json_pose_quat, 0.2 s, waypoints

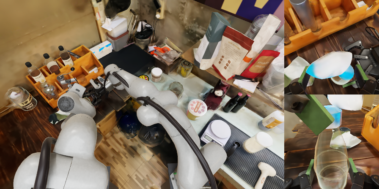R 460 333 165, -58 78 -24, 80 60 0, 63. L 458 358 255, 63 21 -74, 32 -95 0, 86. Camera -127 -23 1100, 57 -3 -82, -4 -100 1
{"right": {"position": [0.460, 0.333, 0.165], "rotation": [0.553, -0.353, -0.703, -0.275], "gripper": 0.063}, "left": {"position": [0.458, 0.358, 0.255], "rotation": [0.057, -0.921, -0.153, -0.354], "gripper": 0.086}}

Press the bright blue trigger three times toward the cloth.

{"right": {"position": [0.461, 0.332, 0.164], "rotation": [0.552, -0.353, -0.705, -0.274], "gripper": 0.085}, "left": {"position": [0.426, 0.345, 0.306], "rotation": [0.058, -0.921, -0.151, -0.355], "gripper": 0.085}}
